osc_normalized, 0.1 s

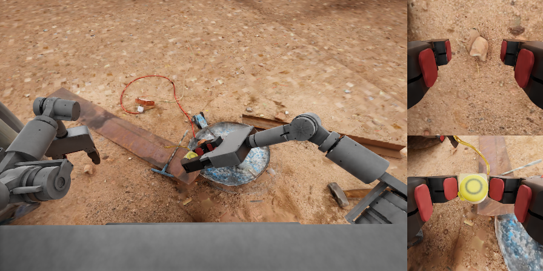R 547 54 242, 20 71 -68, 80 -51 -30, 32. L 609 608 77, 7 22 -97, 38 -91 -18, 106. Base. Camera 139 0 951, 59 0 -80, 0 -100 0

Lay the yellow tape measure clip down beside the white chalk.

[-0.022, 0.019, -0.169, -0.167, -0.073, 0.054, 0.58, 0.000, 0.000, 0.000, 0.000, 0.000, 0.000, -1.00, 0.000, 0.000, 0.000]
